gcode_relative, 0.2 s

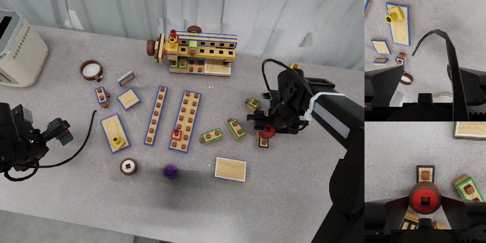R 403 -250 66, 0 2 -100, 3 100 2, 51. L 281 332 179, 40 -1 -91, -55 80 -25, 70. Camera 134 1 757, 37 3 -93, 8 -100 0

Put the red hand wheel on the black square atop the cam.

T1 G91 G1 X7.2 Y0.8 Z9.7 A0.0 B-1.8 C0.4 S16.4
T2 G91 G1 X0.0 Y0.0 Z0.0 A0.0 B0.0 C0.0 S69.8
